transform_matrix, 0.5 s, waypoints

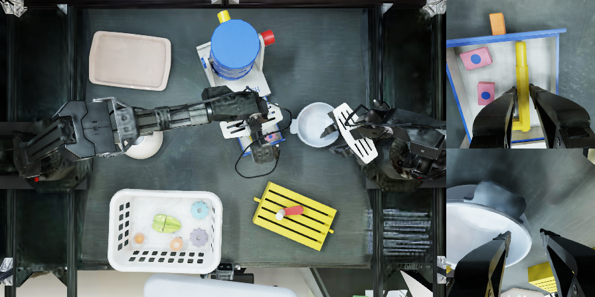R 35 -277 45, -14 22 -96, -85 -52 0, 32. L 76 -64 21, -17 -5 -98, -32 95 0, 13. Camera 8 16 870, 1 -1 -100, 0 -100 1
right matrix: 0.504 -0.853 -0.137 0.035 -0.823 -0.522 0.225 -0.277 -0.263 -0.001 -0.965 0.045; gripper: 0.032
left matrix: -0.934 -0.316 -0.167 0.076 -0.312 0.949 -0.051 -0.064 0.174 0.004 -0.985 0.021; gripper: 0.013

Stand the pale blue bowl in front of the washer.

right matrix: 0.510 -0.849 -0.138 0.034 -0.819 -0.528 0.222 -0.279 -0.262 0.000 -0.965 0.044; gripper: 0.000
left matrix: -0.934 -0.316 -0.165 0.076 -0.312 0.949 -0.051 -0.064 0.173 0.003 -0.985 0.021; gripper: 0.000
